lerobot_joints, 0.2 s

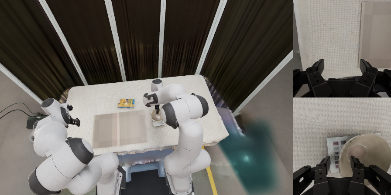R joints 6 18 6 -130 0 139 54, 479 -141 65, -17 0 -98, -98 -4 17, 42. L joints 20 -19 17 -152 7 133 -17, 321 489 208, 0 -1 -100, 5 -100 1, 72. Camera -156 -42 1256, 54 -1 -84, -7 -100 -3
{"right_j1.pos": 6.5, "right_j2.pos": 18.4, "right_j3.pos": 5.5, "right_j4.pos": -130.3, "right_j5.pos": 0.0, "right_j6.pos": 138.6, "right_j7.pos": 54.4, "right_grip.pos": 49, "left_j1.pos": 19.7, "left_j2.pos": -19.3, "left_j3.pos": 17.1, "left_j4.pos": -151.7, "left_j5.pos": 7.5, "left_j6.pos": 132.6, "left_j7.pos": -16.7, "left_grip.pos": 85}

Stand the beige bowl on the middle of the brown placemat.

{"right_j1.pos": 6.5, "right_j2.pos": 18.4, "right_j3.pos": 5.5, "right_j4.pos": -130.2, "right_j5.pos": 0.0, "right_j6.pos": 138.5, "right_j7.pos": 54.4, "right_grip.pos": 2, "left_j1.pos": 19.7, "left_j2.pos": -19.3, "left_j3.pos": 17.1, "left_j4.pos": -151.7, "left_j5.pos": 7.5, "left_j6.pos": 132.6, "left_j7.pos": -16.7, "left_grip.pos": 85}
